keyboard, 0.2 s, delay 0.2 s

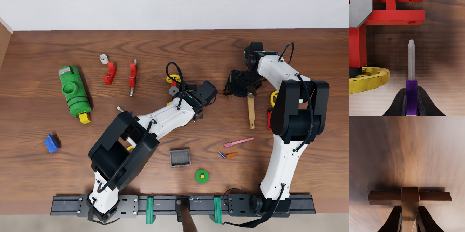R 217 777 385, -38 92 2, -11 -2 -99, 11. L 48 752 296, -1 92 39, 100 0 1, 9. Camera 794, 0 94 34, 100 0 0

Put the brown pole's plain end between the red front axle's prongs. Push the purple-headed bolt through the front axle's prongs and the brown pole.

R> a23 r19 s3 i4 q2 x11 L> x9
